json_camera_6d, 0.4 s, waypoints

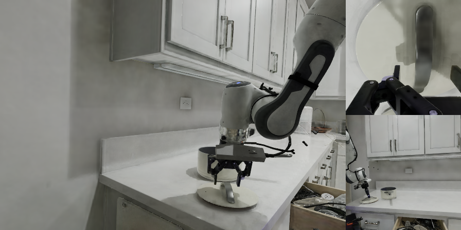R 183 234 727, -2 95 31, -100 -5 8, 72. Camera 308, 4 -100 -5
{"arm": {"position": [0.183, 0.234, 0.727], "rotation": [-0.094, 0.305, -0.948, -0.995, -0.048, 0.084], "gripper": 0.072}}

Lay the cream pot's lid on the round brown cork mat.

{"arm": {"position": [0.189, 0.152, 0.708], "rotation": [-0.078, 0.313, -0.947, -0.997, -0.043, 0.068], "gripper": 0.087}}
